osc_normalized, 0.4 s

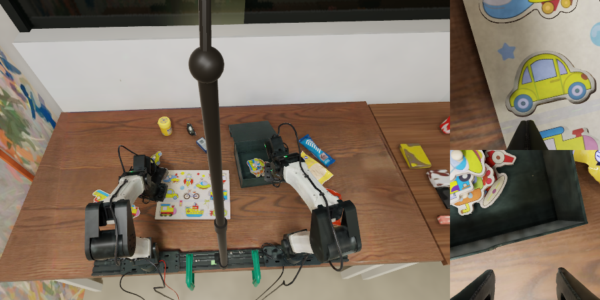R 275 -227 118, 36 -15 -92, -15 -98 11, 41. L 249 234 44, 23 -16 -96, -27 -96 9, 0. Camera -199 1 997, 56 -3 -82, -5 -100 0

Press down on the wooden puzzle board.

[0.303, 0.111, 0.040, -0.009, 0.312, 0.026, 0.11, 0.006, 0.001, -0.107, 0.003, 0.007, 0.007, 1.00]
